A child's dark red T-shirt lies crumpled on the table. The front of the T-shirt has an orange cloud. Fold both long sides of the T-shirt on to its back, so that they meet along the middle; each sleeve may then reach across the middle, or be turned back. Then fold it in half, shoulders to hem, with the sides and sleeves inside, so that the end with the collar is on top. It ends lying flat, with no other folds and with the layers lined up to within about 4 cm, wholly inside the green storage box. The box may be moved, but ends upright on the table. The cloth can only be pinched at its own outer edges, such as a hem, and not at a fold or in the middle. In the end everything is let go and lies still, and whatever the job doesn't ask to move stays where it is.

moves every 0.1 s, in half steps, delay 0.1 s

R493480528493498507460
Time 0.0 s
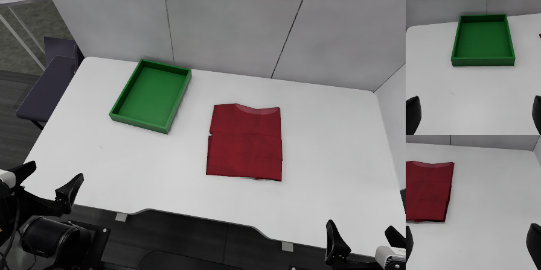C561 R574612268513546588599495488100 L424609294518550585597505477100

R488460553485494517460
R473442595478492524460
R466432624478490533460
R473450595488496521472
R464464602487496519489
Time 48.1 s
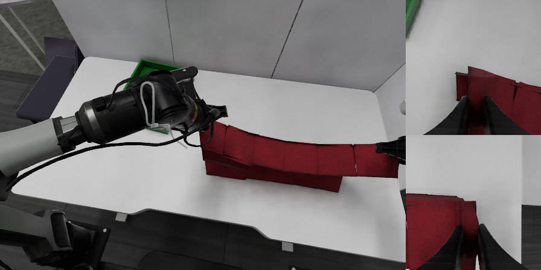C561 R606612308521591535597483484012 L499612325521590539597475506011

R520582584494502499490 L511576594504500522490
R518584584494502499490 L509578592502500522490
R517588582492502499490 L509580590502500520490
R517590578492502499490 L508582586501500518490
R514592575492502499490 L509584584499502514490
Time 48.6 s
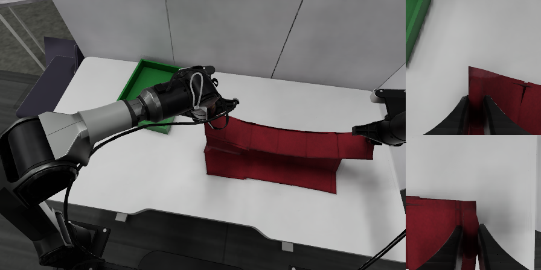C561 R609630325521593530597483483012 L502629343507592538599490506011

R514594573490502500490 L509586582496502513490
R511596571490502500490 L509588580496502511490
R511598569490502500490 L510590575494500509490
R506600566492502499490 L513592571496500509490
R506602564 L514594566496500509490
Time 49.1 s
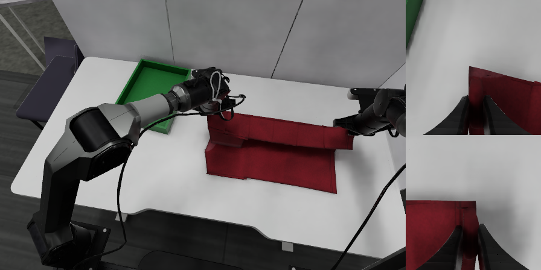C561 R612647339521594526597483483012 L504646357500593536600499504011

R501594551 L509586551498500509490
R499584541 L505578540497498507490
R497564527 L501558526
R497548519 L498540521
R498530509 L494520513
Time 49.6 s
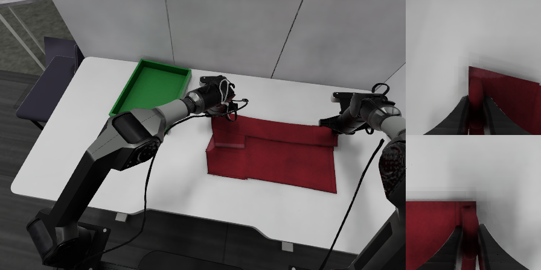C561 R612665350521595524597483483012 L509665367497594534600502504011

R498518502 L493506507
R498510498 L491500506
R497508496 L491498504
R497508496 L490500502
R497508496 L488500502
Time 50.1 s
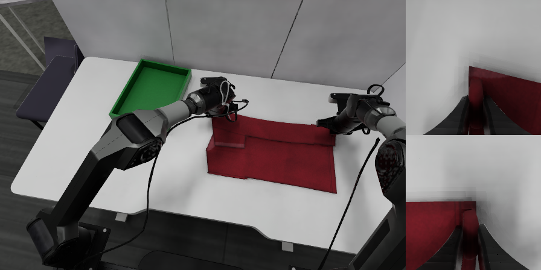C561 R612668351522595524597482483012 L509667368497594534600502504011

R499506496 L490500502
R499502496 L492500501
L496500501
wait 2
R500500498500500500516 L498500500500500500515
R500500498500500500516 L498500500500500500515
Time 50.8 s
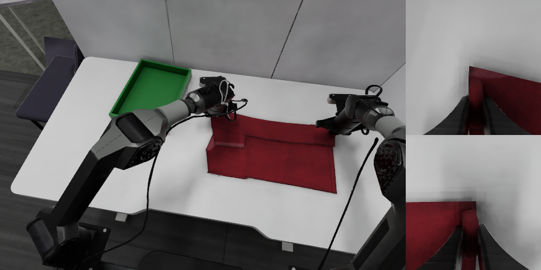C561 R612668351522595523597482483012 L508667369496594534600502505011

R500500498500500500512 L500500500500500500512
hold
hold
hold
hold
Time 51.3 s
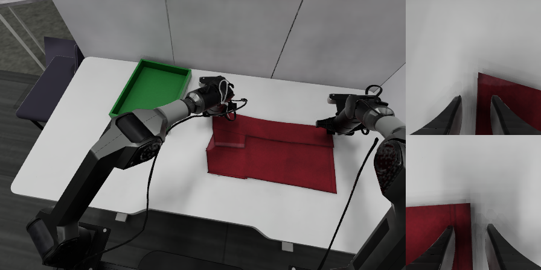C561 R612668351522595523597482483026 L508667369496594534600502505025

R505478495498496502500 L488470502500502502500
R511456492498494502500 L476438504500504502500
R482454481491476506500 L447428508494524511500
R458460473485462507500 L423432512489542518500
R426480463480444512500 L400462510482566526500
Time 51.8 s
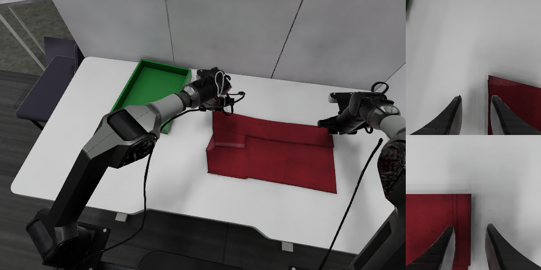C561 R610664349519596521598483491026 L503659370495594534600506497025

R401500451474432515500 L387486505477580529500
R382512443473422517500 L384502497475590529500
R377514438473420519500 L385504493473594527500
R380510435475420521500 L392504488473596521500
R381506431478420524500 L395502483475598517500
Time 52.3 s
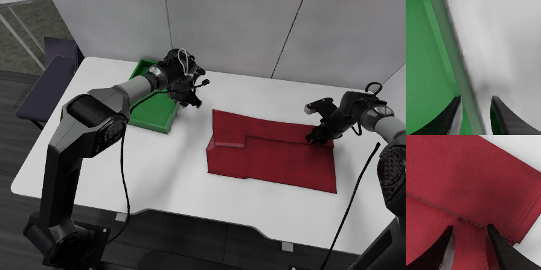C561 R591664339501600510592495540026 L478656371491598520579519442025

R385500426480420526500 L396500475476600511500
R386498424483420530500 L397500470477602506500
R390494421487420531500 L402500465478602502500
R393492416488420533500 L405500461480602500500
R407490424491430530500 L421500460483590495500
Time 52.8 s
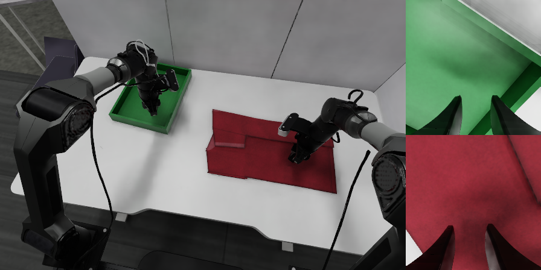C561 R568664324482598493556516581026 L454656366493600504522506403025

R420488431493438528500 L434500463487578494500
R440490448494454523500 L456500472491558494500
R454490460495466519500 L470500479495544493500
R471492475496480513500 L488500488497524492500
R483494485498490509500 L499500494499512494500
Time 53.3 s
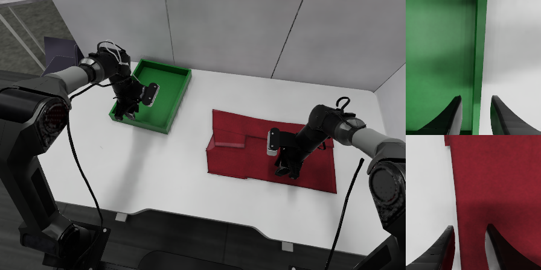C561 R555663313472594481521526594026 L441655359497600496475496403025

R490494492497496505500 L506500499
R493496493 L508500499
R495496493 L508500499
R495496495 L508500499
R495496497 L506500499
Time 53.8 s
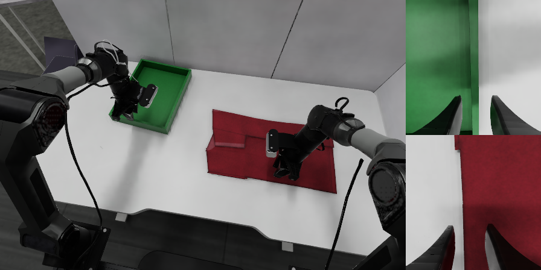C561 R554662312471594479518526595026 L441655359498600496472495404025

R495498497 L504500499
hold
hold
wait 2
R501508496 L500512500
R503518493 L500526502
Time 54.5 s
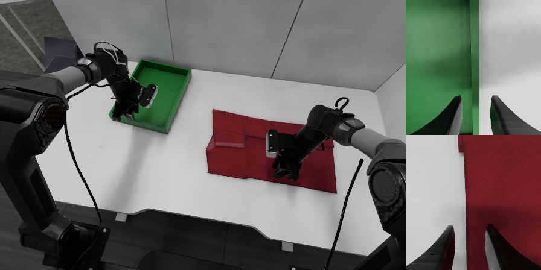C561 R553662312470593478517528595026 L441656359499600496472496404025

R504532489 L500544502500498500500
R504542489 L500558502
R502548491 L500560500
R502550491 L500554498
R503542493 L500540498
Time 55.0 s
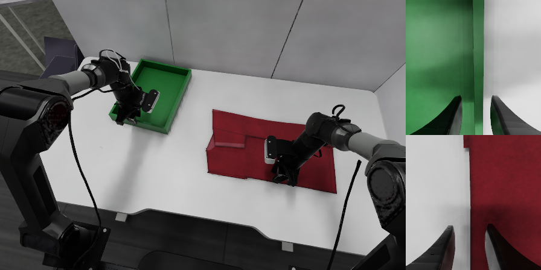C561 R553666309470593478516528595026 L442662359499600497472497404025

R503536495 L500532498
R502524500 L500522498
R502516502 L500516498
R502512502 L499512496
R504512499 L499512496
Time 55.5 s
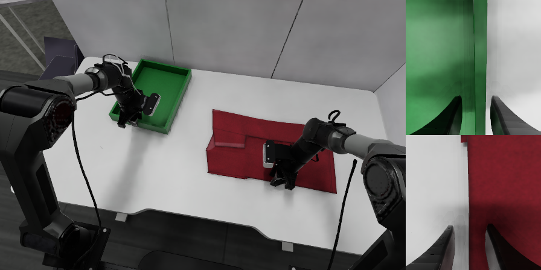C561 R553671308470593479516527595026 L442666360499600498472498404025

R504512499 L499512496
R502510500 L499510496
R502510500 L499508496
R504508499 L500506498
R504508497
R502506498
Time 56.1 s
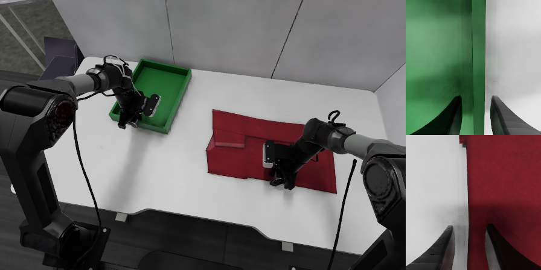C561 R553671308470593479516527595026 L442667359499600497472496404025

R502506498
R501506496
R502506498500500500474 L500500500500500500475
R504506497500500500474 L500500500500500500475
R503506495498500500487 L498500500500500500488
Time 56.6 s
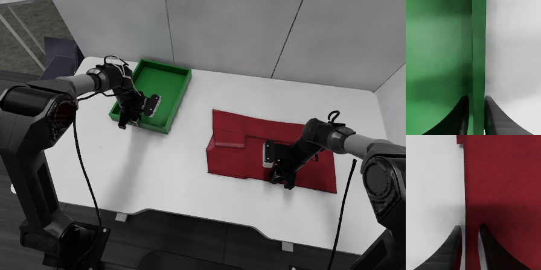C561 R553671309470593480516526595013 L442668359499600496473496404011

R504504497498500500490 L500500500500500500493
R504504497500500500490 L500500500500500500492
R504504497500500500490 L500500500500500500492
R504504497
R504502497
R503502495
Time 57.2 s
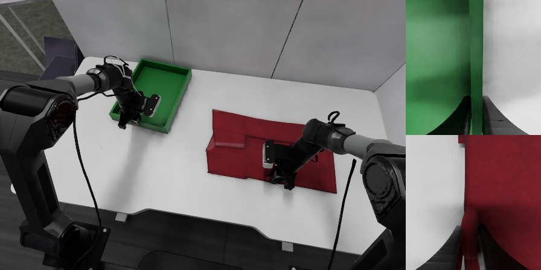C561 R553672309469593479516526595012 L442668359499600497473497404009

R501502496
R504504497
R504504497
R502502498
R502502498
R504492497494502499490 L499494484500496500492
R504480501492502499490 L500488467500492500492
R503464504488502500490 L506490442500482500493
R503448506484500503490 L509492419496474501493
R505438513492500501490 L525492426496462501493
R505434517502500500490 L539492446496454501493
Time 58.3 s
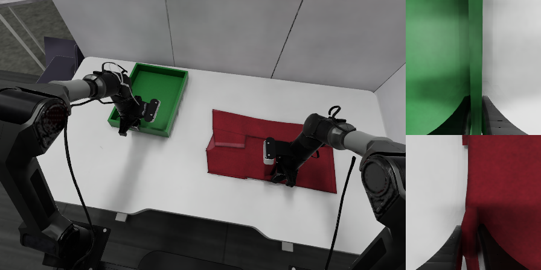C561 R553668309469591474516532593012 L443667352500600499481499402008

R506434521512500498490 L548494461496446501493
R507430525520500496490 L548494465496442501493
R506430531524500496490 L548494465496440501493
R507432535526500495490 L546492465496438503493
R508436541526500495490 L548492465496438503493
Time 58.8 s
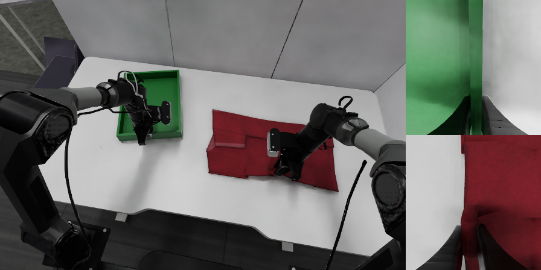C561 R554660312470593479517527595012 L453667346500600499508499400008

R507438548528500495490 L548492465496438503493
R508444553526500497490 L552492464496440503493
R509450557524500498490 L558492463496442501493
R509458559522500496490 L561492464496442501493
R512462563518500497490 L563492466498442502493
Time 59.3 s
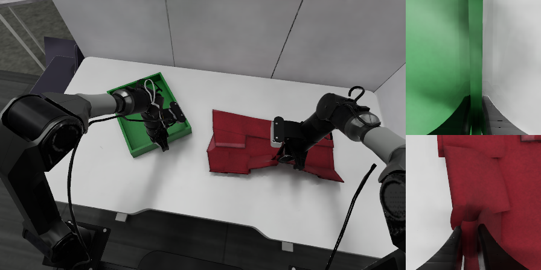C561 R555652320472596492517513598012 L465667339499600499548499412008

R512474563516502497490 L565490468498442502493
R513486561512502498490 L567490467498442500493
R511492549508502499490 L560490471498448500493
R512494544508500499490 L553492476498456500493
R511492537508500499490 L541494482498466500493
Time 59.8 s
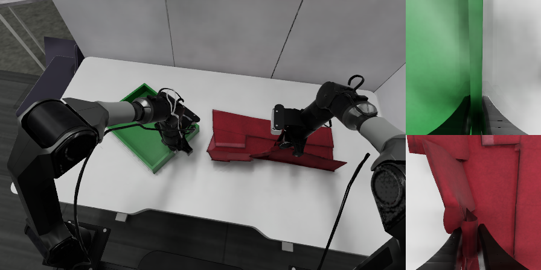C561 R556652330473596498517507598012 L477667333498600498574500433008

R510490531508500499490 L534498488500476500493
R506486521506500499490 L523498492500486500493
R505482517506500499490 L513496495500492500493
R505480513506500499490 L510496498
R504480511506500499490 L508496499
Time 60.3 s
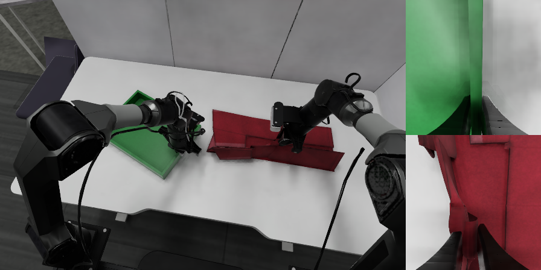C561 R557653333473596499517506598012 L482667331498600498584500446008

R506480511506500499490 L508498499
R504480511506500499490 L508498499
R504482509 L508498499
R503486504 L506498499
R502490502
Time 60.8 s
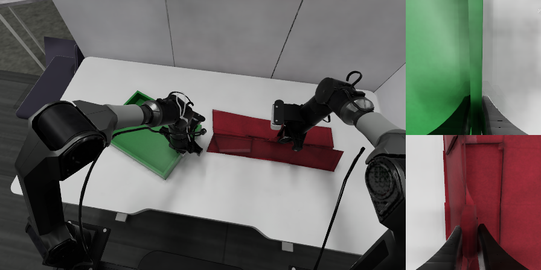C561 R558652335474597500517504598012 L483667330498600498585500447008

R502492500
R500494498
hold
hold
hold
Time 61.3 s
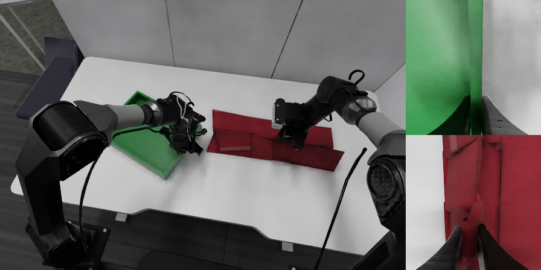C561 R558651335474597501517503598012 L483667330498600498585500447008

hold
hold
hold
hold
hold
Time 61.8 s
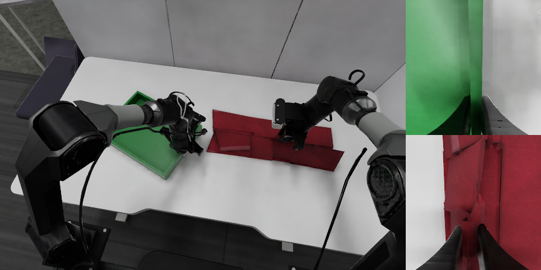C561 R558651335474597501517503598012 L483667330498600498585500447008

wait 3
R500502500500500500516 L498498500500502500519
R500502500500500500516 L498498500500502500519
R500500500500500500512 L498500500500500500515
L498500502
L499500504
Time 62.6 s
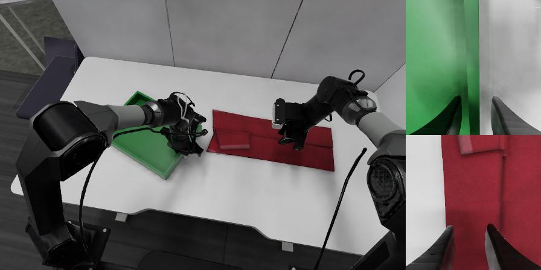C561 R558651335474597501517503598026 L483667330498600497584501446026

L499500504
L499500504
R507482515502506500500 L499484504
R514462530506510499500 L499470504
R540468539505534495500 L501454506502498500500
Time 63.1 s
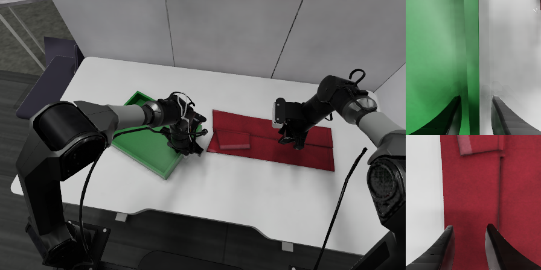C561 R558650336474597502518503598026 L483667330498600497584501446026

R562486539501554492500 L505444507504498499500
R582510534496576491500 L513450514508496501500
R593526531494586491500 L522460518512494500500
R598540526495592493500 L535478526516490499500
R602544526497594492500 L545490532520488498500
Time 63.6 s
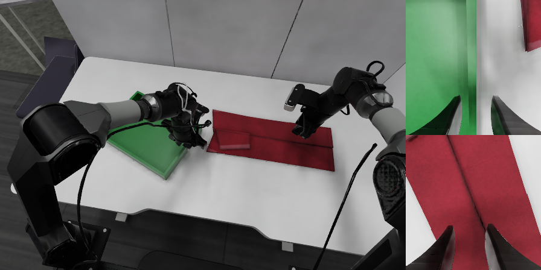C561 R572648342483598510557502582026 L486658333499600502585502448026

R604544523499596494500 L553500535522486496500
R605544519501596494500 L558508536524486496500
R606542515503596495500 L561510535523488494500
R608540512505596495500 L566508537524488489500
R595536509507584495500 L561506531523490490500
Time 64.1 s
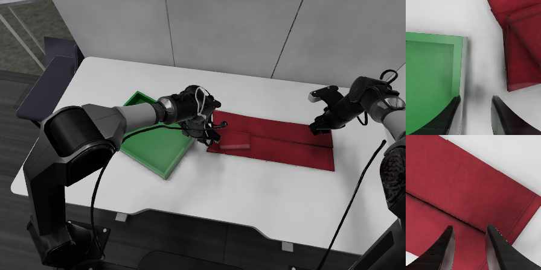C561 R593656345497599515596499530026 L496658339499599516589508456026

R585532507507574495500 L554504527519490490500
R562526507508554497500 L542504521515494491500
R547522503506540497500 L533504514511496494500
R527516505504524499500 L522504508507498495500
R515512505502512500500 L515504505
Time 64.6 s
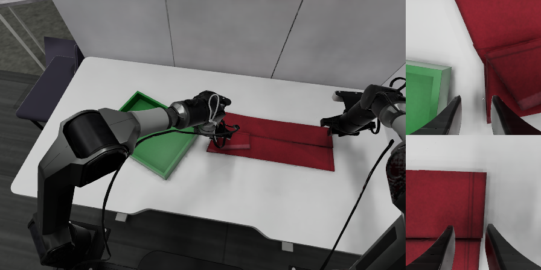C561 R606660345507598516599495488026 L504658343503597526592508461026

R507510505 L511502504
R505508507 L509502502
R505508507 L507502503
R505506507 L507504503
R505506505 L507504503
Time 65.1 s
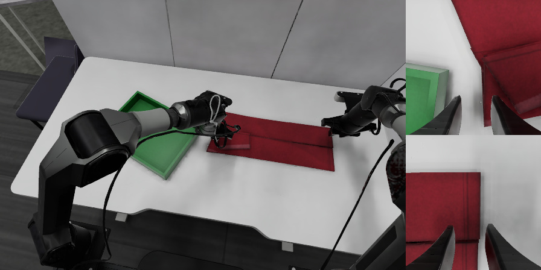C561 R608661345507598516599495484026 L505659344503596527592507462026

R503502504 L504502501
hold
hold
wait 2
R504510499 L502510498
R508522497 L505520493
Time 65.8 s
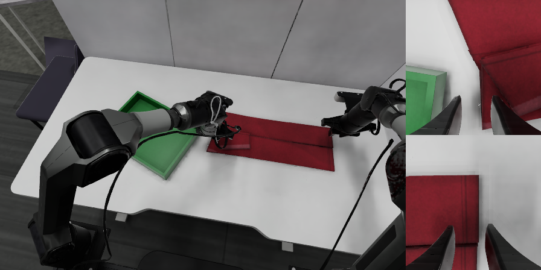C561 R608661345508598517598495483026 L506659344504596528592507462026

R513536495 L506536489500498500500
R515548491 L503548485
R508550488 L497552486
R502546487 L492548491
R498536490 L491538494
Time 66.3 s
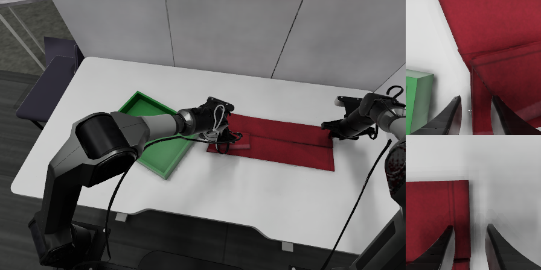C561 R611667345509598518598495481026 L508664343505596529593506463026

R497528492 L491530496
R497518492 L489522496
R496512491 L489516496
R496510491 L489514494
R496512489 L487514494
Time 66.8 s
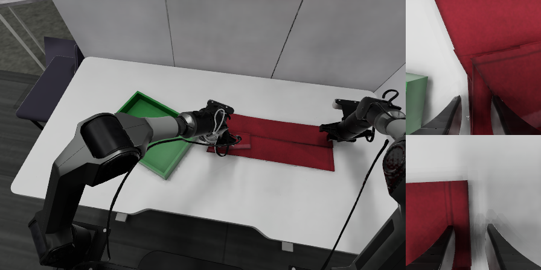C561 R611671346509598518598495482026 L508668343506595529593506462026

R496510489 L486514492497498505500
R496510489 L486514492497498505500
R496510489 L489512494
R496510491 L489512494
R496508491 L491510494
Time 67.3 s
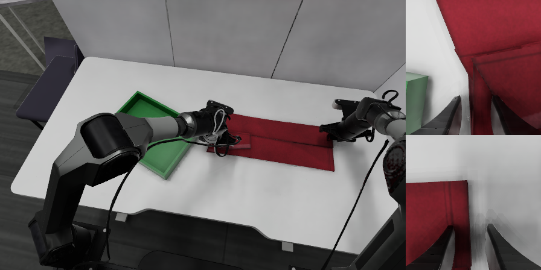C561 R611671346509598519598495482026 L508668343505595529593506463026

R496508491 L491508496
R496508491 L493508495
R497508492 L493508497
R497506494 L495506497
R497506494 L495506497
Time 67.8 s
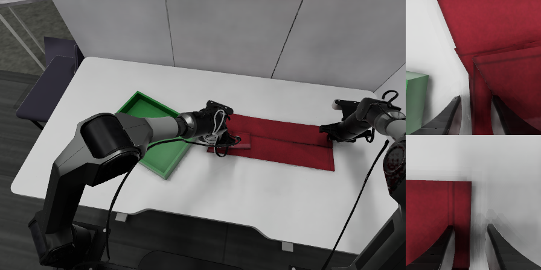C561 R611671345509598519598495483026 L508668343505595529593506463026

R497506494 L496504499
R497506494498500500474 L498504498498500500474
R497506494498500500474 L498504498498500502474
R499506496498500500487 L498504498498500502487
R499506496498500500489 L498504500500500500490
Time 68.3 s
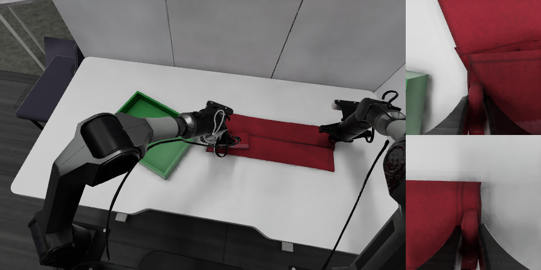C561 R611671345508598519598495482012 L508669343505596529593506463011

R499506496498500500489 L498502500500500500490
R499506496498500500489 L498502500498500500490
R499506496
R499504496
R499506496
R499506496
R499506496
R499504496
R499506496
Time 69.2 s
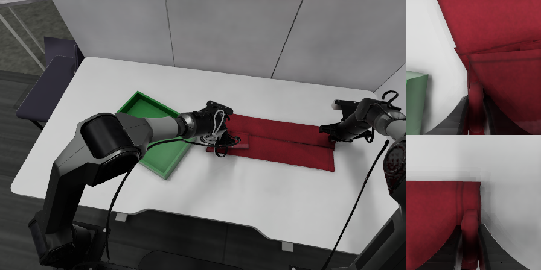C561 R611671345509598519598495482012 L508669343505596529593506463011

R499506496
R497480496 L504478497
R493456497 L506454497500502500490
R492434499498498500490 L508434499
R491414504 L512416500
R495410517506498497490 L520410507505502495490
R497414527511498496490 L528408511508504490490
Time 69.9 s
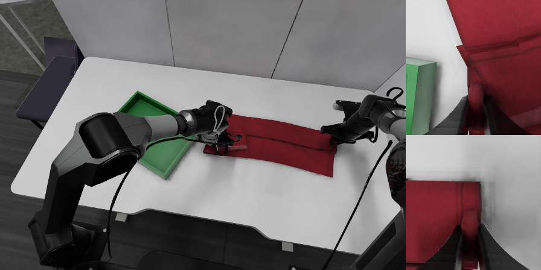C561 R610667341506599512598496483012 L505666341499597524592510463011

R497434529511498496490 L528424511510504488490
R499450527511498496490 L527440511510502488490
R499458527511498496490 L527448511510502488490
R499460527511498496490 L525450512510502488490
R499460527511498496490 L527450511510502488490
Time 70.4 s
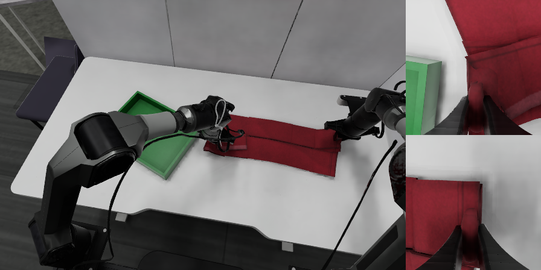C561 R610662341506599512598496483012 L506661341499597524592510462011

R499460527511498496490 L527450513510502488490
R500466522509498496490 L523458512508502490490
R501480514506498497490 L514474508507500493490
R501492506 L505488503
hold
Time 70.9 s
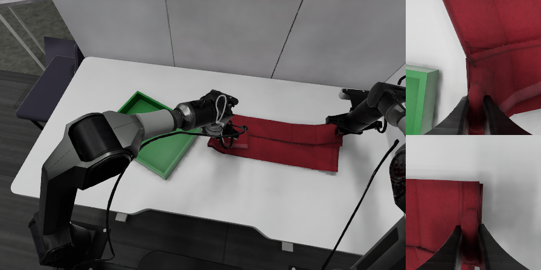C561 R610657345508598517598495483012 L509655342504596527592507461011

L496502501
L496504501
L498504500
L498504500
L498504498
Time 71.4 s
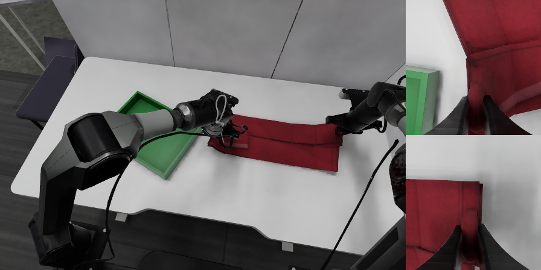C561 R610657345508598517599495484012 L509655342504596528592507461011

hold
hold
hold
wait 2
R486476501502502500490 L498474502
R474450501504502499490 L494448503504502497490
